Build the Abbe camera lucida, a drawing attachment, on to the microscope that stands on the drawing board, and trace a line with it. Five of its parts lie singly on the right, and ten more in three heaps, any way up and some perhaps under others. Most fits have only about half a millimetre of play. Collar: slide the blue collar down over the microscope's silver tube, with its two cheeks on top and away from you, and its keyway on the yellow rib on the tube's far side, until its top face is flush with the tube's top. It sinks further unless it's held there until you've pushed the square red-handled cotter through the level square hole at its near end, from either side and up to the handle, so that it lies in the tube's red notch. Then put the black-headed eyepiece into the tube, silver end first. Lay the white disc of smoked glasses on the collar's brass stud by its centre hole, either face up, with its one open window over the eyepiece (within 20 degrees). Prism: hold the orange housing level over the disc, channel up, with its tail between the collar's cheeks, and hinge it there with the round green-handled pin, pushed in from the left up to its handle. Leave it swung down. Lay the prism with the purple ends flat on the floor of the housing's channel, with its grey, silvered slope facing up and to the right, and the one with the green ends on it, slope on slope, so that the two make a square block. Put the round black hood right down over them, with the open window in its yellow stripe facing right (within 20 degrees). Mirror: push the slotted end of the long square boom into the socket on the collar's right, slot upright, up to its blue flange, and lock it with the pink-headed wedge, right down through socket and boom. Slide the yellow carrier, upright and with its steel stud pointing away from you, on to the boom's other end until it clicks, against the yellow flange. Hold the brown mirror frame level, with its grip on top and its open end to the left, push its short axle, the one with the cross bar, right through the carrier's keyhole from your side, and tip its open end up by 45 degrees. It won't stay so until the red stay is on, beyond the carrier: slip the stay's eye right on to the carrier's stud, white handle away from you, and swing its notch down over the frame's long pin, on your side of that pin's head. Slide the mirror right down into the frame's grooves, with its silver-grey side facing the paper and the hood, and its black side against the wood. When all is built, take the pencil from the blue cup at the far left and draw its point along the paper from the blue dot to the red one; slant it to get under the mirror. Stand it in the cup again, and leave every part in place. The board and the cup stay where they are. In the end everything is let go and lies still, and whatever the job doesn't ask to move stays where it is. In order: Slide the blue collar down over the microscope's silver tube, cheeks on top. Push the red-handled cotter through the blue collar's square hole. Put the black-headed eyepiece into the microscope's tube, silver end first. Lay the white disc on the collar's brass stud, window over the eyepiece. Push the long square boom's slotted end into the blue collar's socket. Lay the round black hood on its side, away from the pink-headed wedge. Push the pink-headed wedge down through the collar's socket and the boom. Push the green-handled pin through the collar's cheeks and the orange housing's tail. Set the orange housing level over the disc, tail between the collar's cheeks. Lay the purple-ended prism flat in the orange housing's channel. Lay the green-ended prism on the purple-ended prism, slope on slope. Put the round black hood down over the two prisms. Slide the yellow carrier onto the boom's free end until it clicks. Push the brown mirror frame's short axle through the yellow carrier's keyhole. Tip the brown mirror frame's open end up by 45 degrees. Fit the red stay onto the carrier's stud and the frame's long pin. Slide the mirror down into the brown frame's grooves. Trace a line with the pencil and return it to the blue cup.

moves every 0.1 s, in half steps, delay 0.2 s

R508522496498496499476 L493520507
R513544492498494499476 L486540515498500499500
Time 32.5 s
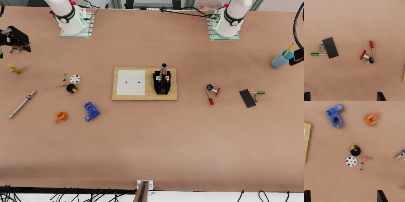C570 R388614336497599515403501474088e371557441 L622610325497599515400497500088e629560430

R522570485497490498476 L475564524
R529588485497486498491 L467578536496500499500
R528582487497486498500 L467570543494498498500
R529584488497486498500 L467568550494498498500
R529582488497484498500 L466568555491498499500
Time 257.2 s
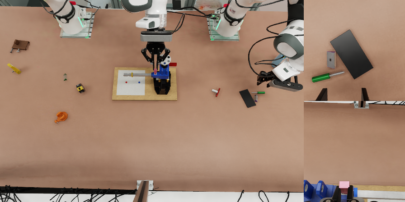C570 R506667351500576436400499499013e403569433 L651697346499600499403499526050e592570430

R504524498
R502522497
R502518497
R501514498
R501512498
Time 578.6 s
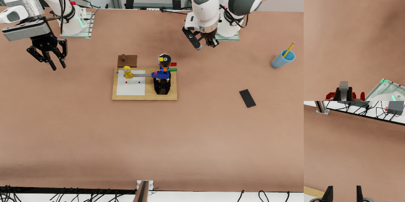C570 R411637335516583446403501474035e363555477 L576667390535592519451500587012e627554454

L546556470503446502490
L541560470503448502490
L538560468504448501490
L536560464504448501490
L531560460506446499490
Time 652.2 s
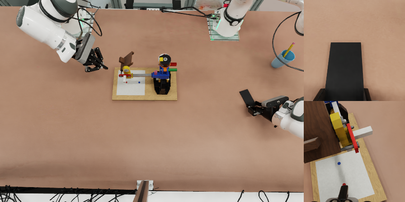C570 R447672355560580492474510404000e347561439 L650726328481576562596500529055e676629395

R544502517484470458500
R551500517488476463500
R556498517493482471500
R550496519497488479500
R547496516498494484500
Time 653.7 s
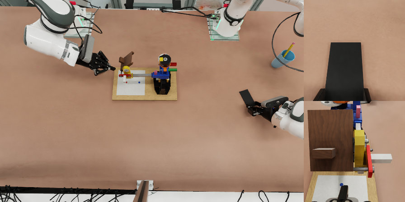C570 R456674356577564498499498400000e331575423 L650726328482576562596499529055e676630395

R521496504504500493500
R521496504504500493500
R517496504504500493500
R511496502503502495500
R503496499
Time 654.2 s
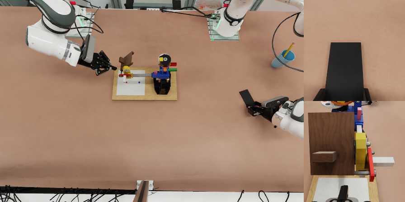C570 R458674356578563499499499400000e331576422 L650726328481576562596500529055e676631395

hold
hold
R496502499
R496502499
R496502499
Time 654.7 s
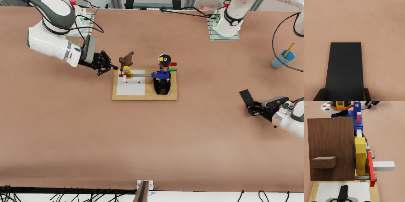C570 R459674356579561499498500400000e330578420 L650726328481576562596500529055e676631395

R494502501
R494502501
R494502501
R494502501
R500502500
R503502499
R507502500
R511504498
R513504499
R516504498
R516504498
R516504498
R514504497
R515504495
R513504494
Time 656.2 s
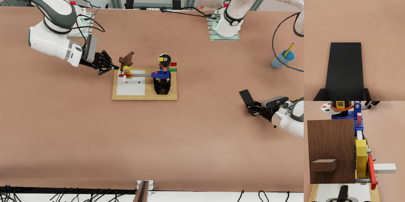C570 R460674357579561499498500400000e330578419 L650726328481576562596500529055e676631395

R513504494
R513504494
R512504496
R512504496
R509504497
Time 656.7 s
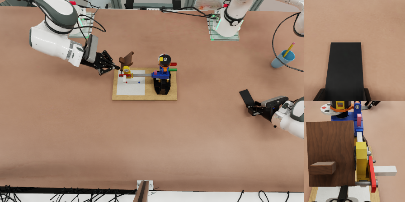C570 R462674356579561499498500400000e331578419 L650726328481576562596500529055e676631395

R509504497
R508504496
R508504496
R507504497
R504504498
R501504498
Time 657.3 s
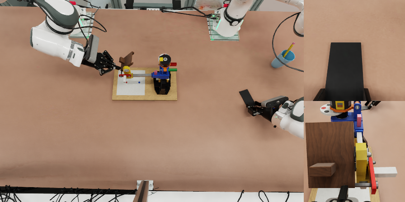C570 R463674356579561499498500400000e332578418 L650726328481576562596500529055e676631395

hold
hold
hold
hold
hold
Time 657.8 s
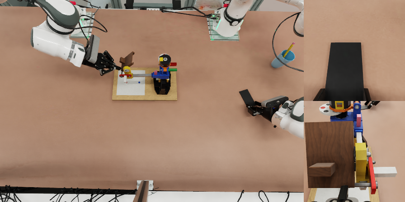C570 R463674356579562499498500400000e332578418 L650726328481576562596500529055e676631395

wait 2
R494502501 L501492498
R487502501 L501486498
R471498500 L500468500
R457494500 L497452501
R438486503504504498500 L488430504499494497490
R426478511508504498500 L477412509499490497490
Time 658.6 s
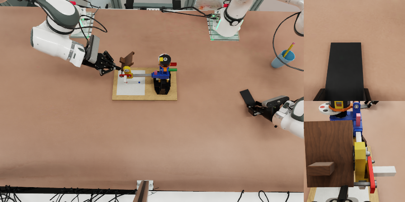C570 R462674355578562498498499400000e332578419 L650725328482577562596499529055e677629396

R425470520514510497500 L461404520498484496490
R430468526520514499500 L448402528497478493490
R445474529519514500500 L450418529496480495490
R453476531521516502500 L444426530493476493490
R459478530523520501500 L438428529491472492490
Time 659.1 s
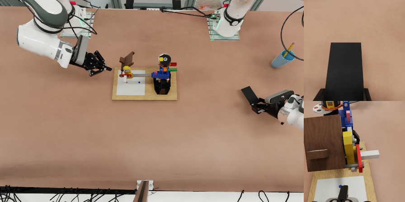C570 R451670353579562496491505401000e327576426 L647711329482579558593494536055e680621400

R461480530523520501500 L436430528491472492490
R460480529526522500500 L434426528492472490490
R457480529529524500500 L435420526491470489490
R458480527527522499500 L437422523491470489490
R458478527527522499500 L438418521489470488490
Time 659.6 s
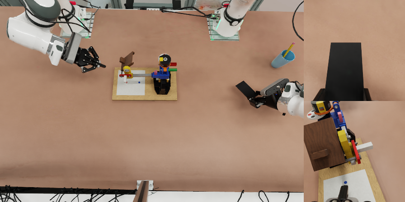C570 R445666355577563494477519405000e326571435 L637700333481584551585488552055e685610408

R458478527529524500500 L438416521489468488490
R462478525526522500500 L442420519489470491490
R459478526526524500500 L442416519488470490490e480414549
R459480526529524500500 L440414518489470488490e474412550
R460482524527524499500 L445416514489470488490
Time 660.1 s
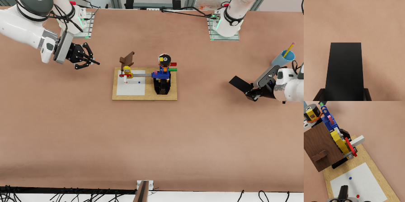C570 R439662356576565492462533414000e326568444 L625688338481589541572484567055e685598416

R460480524527524499500 L443412513488470485490
R460478524527524499500 L440410511485468486490
R462480525526524498500 L444412509487470487490
R460480524527524499500 L442410508486470488490
R460480524527524499500 L441408506486468488490
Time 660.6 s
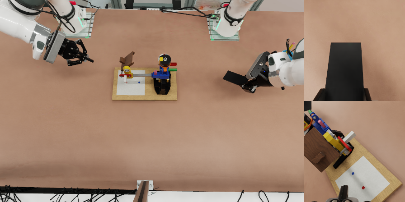C570 R433658357574567490449546428000e327565453 L614677343484593532557482580055e682586423

R463480524526522498500 L443412503486470488490
R460480524524524499500 L440408504486470488490
R460480524526524500500 L438406503484468487490
R460480524526522500500 L441408499486470488490
R457478525526522500500 L438404500484470487490
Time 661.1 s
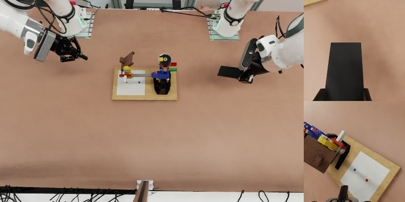C570 R428654359572568489438557446000e329563461 L604666348489596524539482590055e676576430

R456478524526524500500 L433402499484468487490
R457478522523522501500 L435404498485470490490
R456476524523522501500 L431404500485470490490
R455474525525522502500 L428402500486470488490
R456474526523520501500 L431402500486472488490
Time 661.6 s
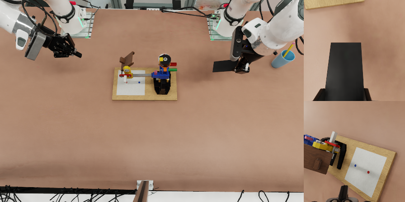C570 R422651360570570489431564468000e331562468 L593655353496599515519486597055e668568436

R456470524522520500500 L428400503486472488490
R456468524522520500500 L423394504486470488490
R460468524519518500500 L425392501488472490490
R463470524516516498500 L426394499487474491490
R467472524513512499500 L428400496488476492490
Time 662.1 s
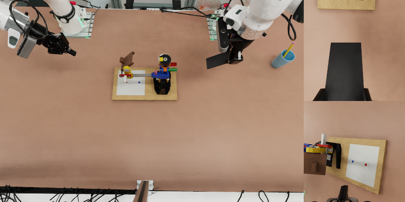C570 R416649361568573489427567490000e333561473 L582646358505600508499492600055e658563440

R472476525510508499500 L434408495489478495490
R475478524507506500500 L439412494492482497490
R478480522 L448418492494488501490
R481480521 L449420490495490504490
R484482521 L451422491494492506490
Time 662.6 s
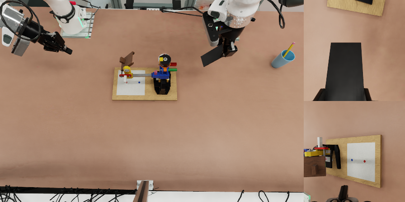C570 R413648362567573490426568502000e334561476 L575641361514599503485499599055e649559442

R486482522 L449424493494494506490
R486482522 L447424496496494507490
R486482522 L447424496497494505490
R486484517 L447424496497494505490
R491488513 L448424495496496507490e473496497
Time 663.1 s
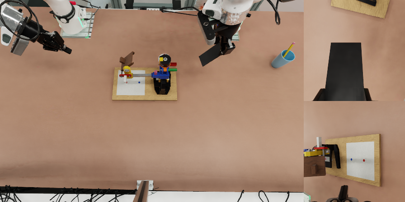C570 R412647362567574490426567503000e334562477 L572639361517599502479501598055e645558443

R496496509 L451426494496498507490
R502504508 L456428495497500508490
R504510505 L459430492498500511490
R503508502 L462430492498500511490
R502506497 L462430492498500511490
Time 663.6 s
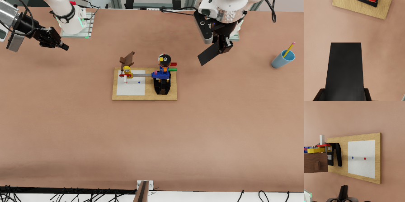C570 R411644364567573490427568502000e333563481 L570638362519598502477503597055e642557443

R500502493 L462432492498500511490
R500500493 L464436489498502511490
R500500493 L474446485496502509490
R500500493 L483460482496500507490
R500502493 L494474484
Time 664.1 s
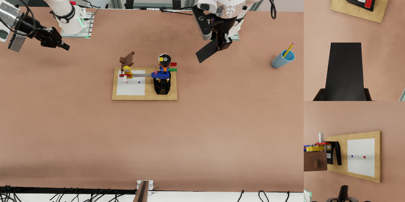C570 R411645365567573490426568502000e333563481 L567634363516599502477502597055e642557443

R501502496 L499488490
L502498494
L502504497
L504504498
L504504498
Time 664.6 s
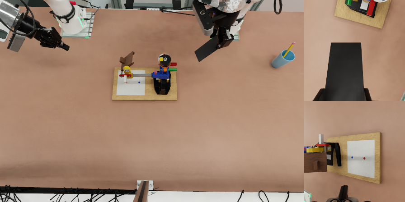C570 R411645365567573490426568502000e333563481 L565629361514599500476503597055e641557443

L504504498
L504504498
L504502498
hold
hold
hold
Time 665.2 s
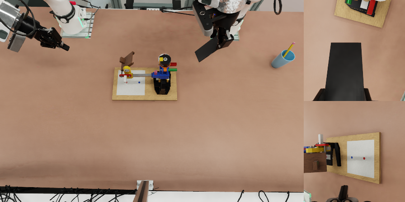C570 R411645365567573490426568502000e333563481 L565629361514599501477503597055e641557443

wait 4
L476502501500504500490
L453500503502508501490
L426498499503512499490
L407494496501514498490
L414490489498512496490
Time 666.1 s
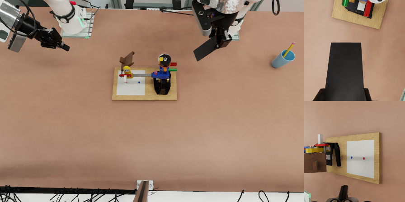C570 R411646364567574490426567502000e333563481 L563630362513599502479500598055e638557443

L411488487496512495490
L408486487496512495490
L407484484498512496490
L406484483498512496490
L404484482497514493490
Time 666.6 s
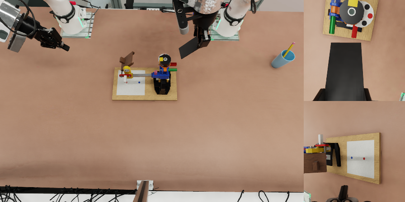C570 R411645364567574490426567502000e333563481 L546630364512599505487497599055e621556445

L410484484496514492490e349544530
L414486484497514491490
L414488484498512492490
L419486485498512492490
L419488485499512494490
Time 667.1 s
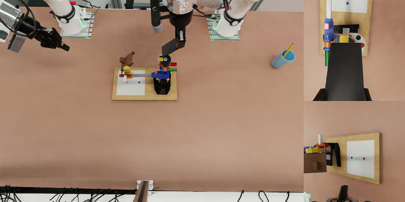C570 R411645364567574490426567502000e333563481 L527631364511599505497495600055e597562450

L415490487501512496490
L423488490501512496490
L430490490499510497490
L440488489498508496490
L449484490497506498490
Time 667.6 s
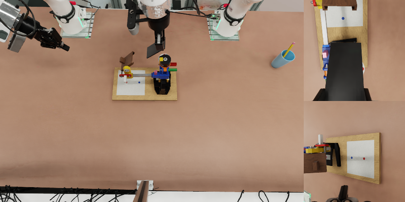C570 R411645364567574490426567502000e333563481 L510634363513599506506493600055e580572447

L464478493
L471476493498502499490
L478474497
L481474497
L485474497497500501490
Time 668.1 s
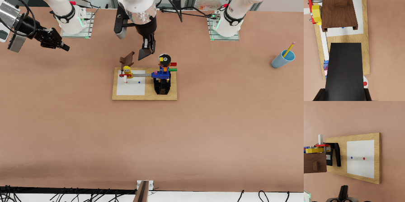C570 R411645364567574490426567502000e333563481 L501638362515599506510492599055e573580443

L487474498
L487474498
L491472499
L494470498
L494470498
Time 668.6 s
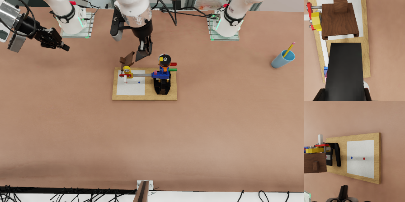C570 R411645364567574490426567502000e333563481 L498640362515599507511492599055e571583441

L496468499
L497464501
L499464502
L499462502
L501462503
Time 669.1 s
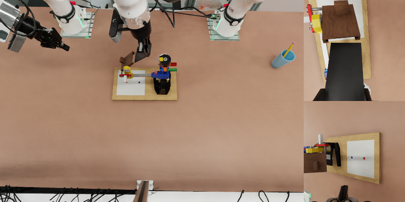C570 R411645364567574490426567502000e333563481 L497641362515599506511492599055e570584440

L502462501
L502466501
L503474499
L504484501
L503492502
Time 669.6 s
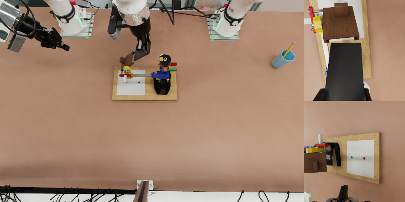C570 R411645364567574490426567502000e333563481 L497638362515599506512493599055e570584439

L503498502
L502500504
L502500504
L502500504
L502502504
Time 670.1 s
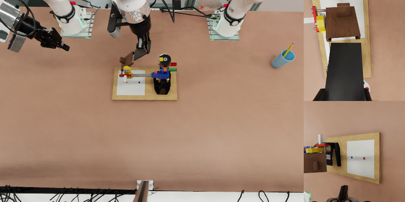C570 R411645364567574490426567502000e333563481 L497637361514599505510493599055e570584439

L502502504
L502502504
L503502502
L503502502
L503502502
L502502504
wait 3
L501500496
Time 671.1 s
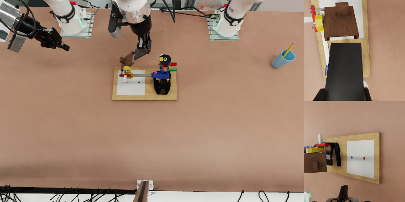C570 R411645364567574490426567502000e333563481 L497637362514599506510493599055e570583440

L499500494
L499500494
L499502494
L498506496496502499490
L498508496
L498510499
L499510502
L500508500
